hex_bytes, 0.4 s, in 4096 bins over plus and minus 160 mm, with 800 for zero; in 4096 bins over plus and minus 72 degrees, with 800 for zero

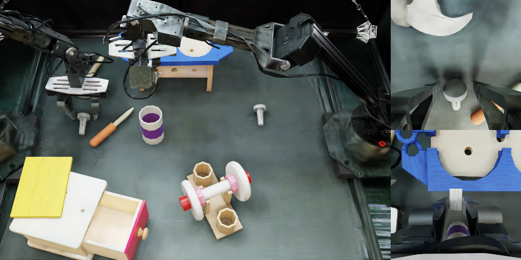R -106 708 655, 0 97 23, 100 -1 4, 18. L -284 840 595, -1 99 -13, 100 0 -3, 49. Camera 857, 2 84 55, 100 -2 0

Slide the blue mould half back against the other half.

7E57B07FE802803821FFF800800800800800800362
